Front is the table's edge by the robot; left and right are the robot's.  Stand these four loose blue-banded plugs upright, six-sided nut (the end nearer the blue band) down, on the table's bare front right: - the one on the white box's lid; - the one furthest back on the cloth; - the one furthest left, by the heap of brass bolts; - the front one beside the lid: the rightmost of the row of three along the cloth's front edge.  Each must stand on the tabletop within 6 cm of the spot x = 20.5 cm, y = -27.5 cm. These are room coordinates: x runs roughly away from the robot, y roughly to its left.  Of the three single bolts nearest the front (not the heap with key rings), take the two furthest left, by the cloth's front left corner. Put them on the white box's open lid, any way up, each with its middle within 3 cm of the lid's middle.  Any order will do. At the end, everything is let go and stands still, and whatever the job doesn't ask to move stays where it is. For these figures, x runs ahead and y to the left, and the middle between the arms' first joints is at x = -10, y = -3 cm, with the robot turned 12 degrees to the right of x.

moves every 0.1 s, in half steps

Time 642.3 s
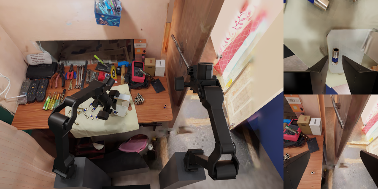C559 R560674378497565576600498505086 L460738364525596491533500594023

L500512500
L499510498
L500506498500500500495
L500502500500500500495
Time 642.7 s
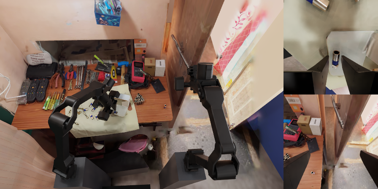C559 R560674378497565576600498505086 L460739364525596491533500594018

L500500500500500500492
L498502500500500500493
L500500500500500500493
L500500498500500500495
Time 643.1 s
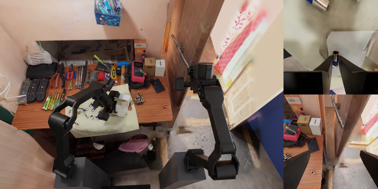C559 R560674378497565576600498505086 L460739364525596491533500594009

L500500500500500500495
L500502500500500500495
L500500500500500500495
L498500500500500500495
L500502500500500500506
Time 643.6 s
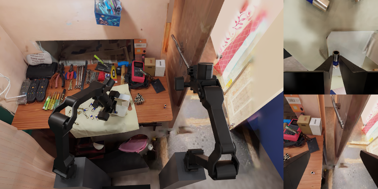C559 R560674378497565576600498505086 L460739364525596491533500594008

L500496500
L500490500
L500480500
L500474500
